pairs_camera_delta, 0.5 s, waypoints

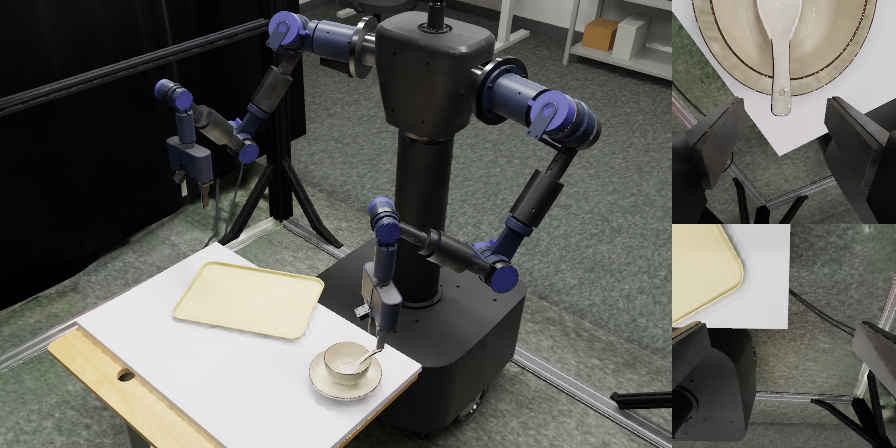R -415 -79 2140, 0 84 55, -75 -36 55, 90. L 97 271 1758, -5 83 55, -29 -54 79, 50. Camera 1343, 0 -83 -56

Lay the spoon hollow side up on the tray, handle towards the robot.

R: position x=-2 y=-1 z=-2 rotation rx=-0.1 ry=+0.0 rz=+0.0 | L: position x=+2 y=+21 z=+12 rotation rx=+0.8 ry=+0.0 rz=-2.6 grip=-11
